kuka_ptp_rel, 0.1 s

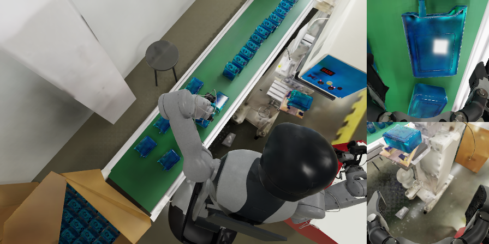R joints -95 -69 149 -118 -15 -47 73, 360 -452 239, 89 36 -28, 38 -93 1, 121. L joints 121 57 -92 -126 -48 12 -11, 325 280 80, 19 -7 -98, -28 -96 2, 120. Camera -46 295 1290, 23 8 -97, 31 -95 0

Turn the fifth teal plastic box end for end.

L: PTP_REL {A1 0.70, A2 0.56, A3 -0.99, A4 0.68, A5 -1.23, A6 0.33, A7 -1.07}
L: GRIP(120.6)
